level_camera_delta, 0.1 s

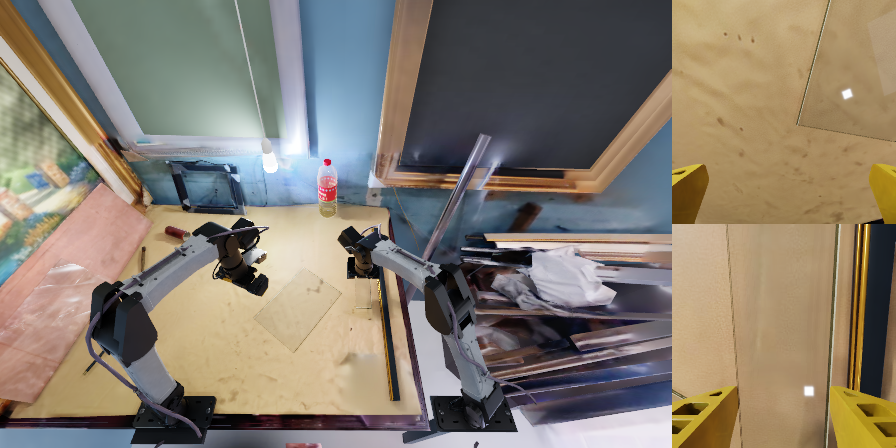R 97 824 505, 5 96 26, 100 -4 -2, 52. L -274 742 415, 4 100 2, 91 -2 -41, 94. Camera 888, 0 74 67, 100 0 0

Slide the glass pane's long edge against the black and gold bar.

R493487535506499503495 L538526509492509496500
